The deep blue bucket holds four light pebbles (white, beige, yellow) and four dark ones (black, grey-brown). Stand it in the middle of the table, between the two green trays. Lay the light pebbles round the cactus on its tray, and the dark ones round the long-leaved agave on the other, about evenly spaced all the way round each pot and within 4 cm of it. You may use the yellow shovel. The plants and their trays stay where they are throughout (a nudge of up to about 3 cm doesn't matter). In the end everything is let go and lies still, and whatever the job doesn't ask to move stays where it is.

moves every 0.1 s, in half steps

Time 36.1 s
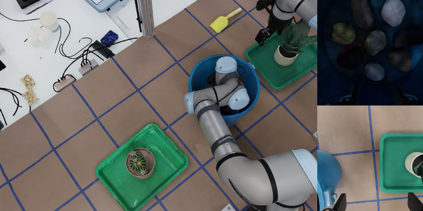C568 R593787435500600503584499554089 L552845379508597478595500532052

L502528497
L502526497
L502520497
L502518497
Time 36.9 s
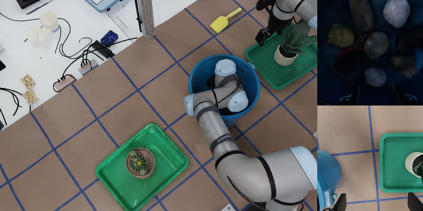C568 R593787435500600503584499554089 L552850379508597478595500532052

L502514497
L502514497
L504510498
L503510500
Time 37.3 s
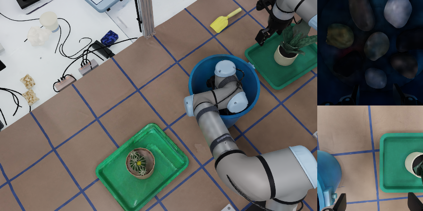C568 R593787435500600503584499554089 L552852379508597478595500532052

L503510500
L503510500
L502510497
L502510497
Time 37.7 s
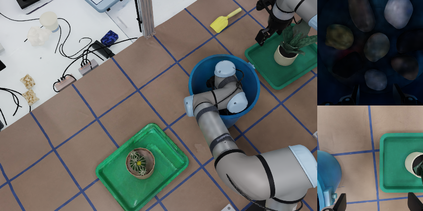C568 R593787435500600503584499554089 L552853379508597478595500532052

L502510497
L501510498
L503510500
L503510500
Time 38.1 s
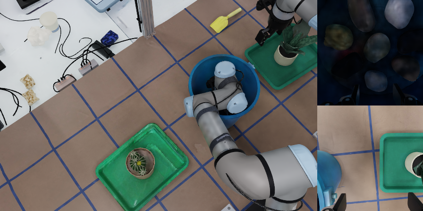C568 R593787435500600503584499554089 L552854379508597478595500532052

L503510500
L502508497
L502506497
L502504497
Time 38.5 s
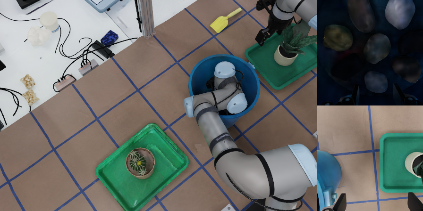C568 R593787435500600503584499554089 L552854379508597478595500532052

L501504498
L503504500
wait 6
L502502497
L502508494499502502500
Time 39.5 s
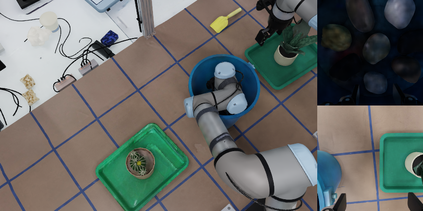C568 R593787435500600503584499554089 L552855379508597478595500532052

L503514492
L502518491
L502522491
L500522493
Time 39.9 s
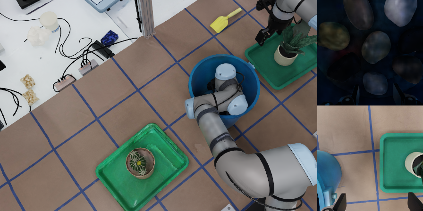C568 R593787435500600503584499554089 L553857378507597477595500532052

L501522496
L501522496
L500518497
L500516497
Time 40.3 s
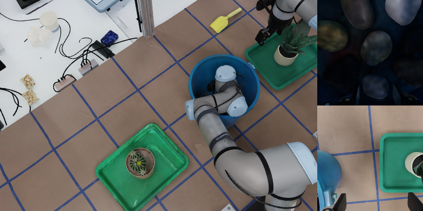C568 R593787435500600503584499554089 L553860377507597477595500531052

L500514497
L500512497
L498508499
L498506499
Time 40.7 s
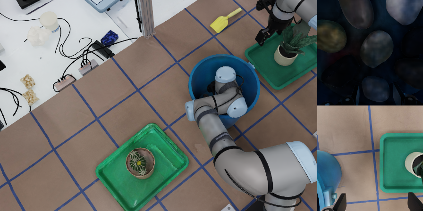C568 R593787435500600503584499554089 L553861377507597477595500531052

L498504499500502500460
L498502499500502500460
L498500499500502500460
hold
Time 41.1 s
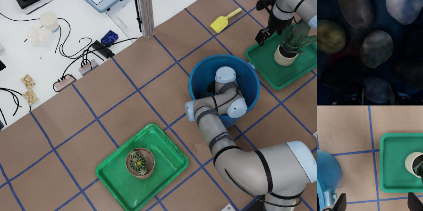C568 R593787435500600503584499554089 L553861377507597477595500531040

L497500500500500500461
L497500500500500500461
L500500500500498500461
hold
hold
